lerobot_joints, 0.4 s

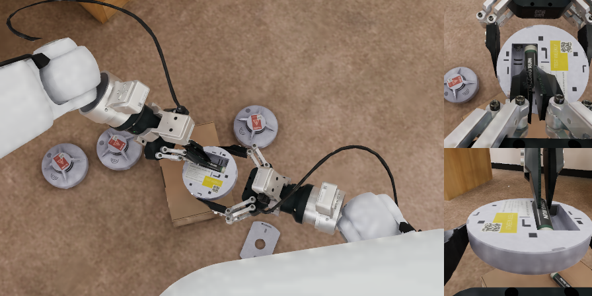R joints -71 70 10 83 7 19 -40, 364 24 214, 49 85 -18, 87 -50 0, 97. L joints -16 -54 84 -76 -40 -15 53, 378 22 238, -34 -59 -73, -87 50 0, 8. Camera 102 37 1192, 30 -5 -95, -16 -99 0
{"right_j1.pos": -70.6, "right_j2.pos": 70.1, "right_j3.pos": 9.8, "right_j4.pos": 83.3, "right_j5.pos": 6.9, "right_j6.pos": 19.5, "right_j7.pos": -40.0, "right_grip.pos": 99, "left_j1.pos": -16.0, "left_j2.pos": -53.7, "left_j3.pos": 84.4, "left_j4.pos": -76.2, "left_j5.pos": -39.5, "left_j6.pos": -15.2, "left_j7.pos": 53.4, "left_grip.pos": 8}

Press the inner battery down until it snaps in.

{"right_j1.pos": -70.7, "right_j2.pos": 70.1, "right_j3.pos": 9.8, "right_j4.pos": 83.3, "right_j5.pos": 7.0, "right_j6.pos": 19.9, "right_j7.pos": -40.1, "right_grip.pos": 57, "left_j1.pos": -14.7, "left_j2.pos": -54.2, "left_j3.pos": 84.8, "left_j4.pos": -75.5, "left_j5.pos": -38.6, "left_j6.pos": -15.8, "left_j7.pos": 52.3, "left_grip.pos": 7}
